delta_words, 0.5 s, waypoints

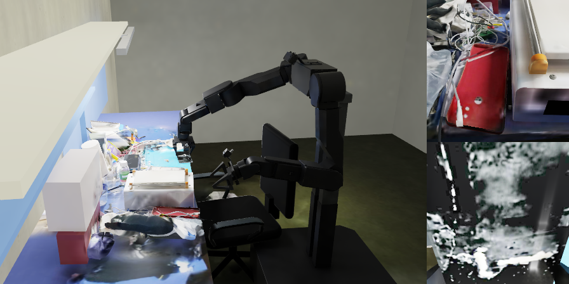R -166 837 2115, -8 98 17, -98 -5 -19, 72. L 4 713 1503, -93 35 -10, -10 2 99, 99. Camera 848, 0 34 94, 100 0 0

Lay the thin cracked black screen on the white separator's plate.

R left 6 up 89 near 53 cw 19 tipright 1 close 7
